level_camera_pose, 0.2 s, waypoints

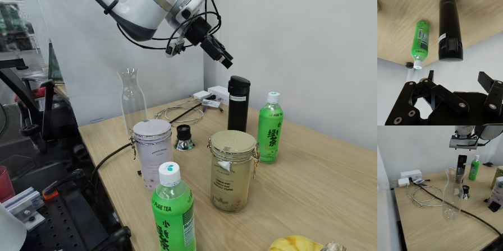R 125 127 672, 71 69 -14, 21 -1 98, 88. Camera 394, -2 44 90, 100 5 0
R531532418571569486521499598088

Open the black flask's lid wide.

R530533418571569487518500598088
